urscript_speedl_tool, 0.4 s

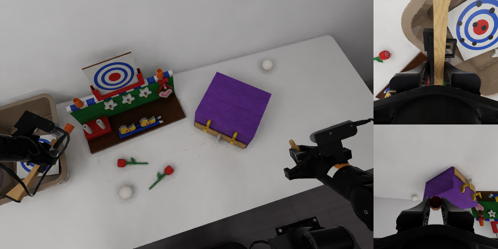R 272 563 164, -13 80 59, -95 7 -31, 19. L -373 625 186, 11 96 24, -92 0 39, 23. Camera 767, 0 92 39, 100 0 0

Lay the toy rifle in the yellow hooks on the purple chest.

speedl(in_tool([-0.013, 0.043, -0.002, -0.17, -0.04, -0.31]), a=5) # right
rq_move(255) # right
speedl(in_tool([-0.023, -0.116, -0.003, 0.08, -0.01, 0.33]), a=5) # left
rq_move(255) # left
